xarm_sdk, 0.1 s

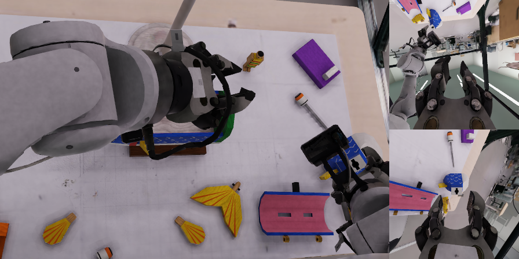R 271 -307 148, 52 -37 -77, 40 -69 60, 62. L 347 -8 350, 24 -82 -52, 97 17 17, 21. Camera 147 199 852, 26 -28 -92, -8 -96 27
right.set_servo_cartesian([270.6, -306.9, 147.5, 142.1, -12.0, 39.5])
right.set_gripper_position(438)
left.set_servo_cartesian([346.7, -7.7, 350.3, 161.5, 57.1, 84.4])
left.set_gripper_position(150)

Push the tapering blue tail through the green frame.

right.set_servo_cartesian([270.2, -315.2, 146.2, 142.1, -11.9, 37.7])
right.set_gripper_position(436)
left.set_servo_cartesian([343.8, -15.0, 352.1, 160.5, 59.0, 84.1])
left.set_gripper_position(156)
